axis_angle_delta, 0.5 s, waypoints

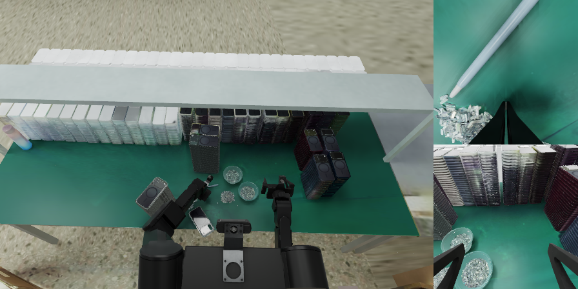R 439 -236 267, 93 -1 -37, -1 -100 -1, 99. L 454 130 13, 6 -3 -100, -55 -84 -1, 2. Camera -108 48 1356, 57 0 -82, 2 -100 1

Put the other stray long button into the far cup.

left position: 3.0 -6.1 7.6; rotation: -0.58 -0.81 -0.10 7.8; gripper: 0.0
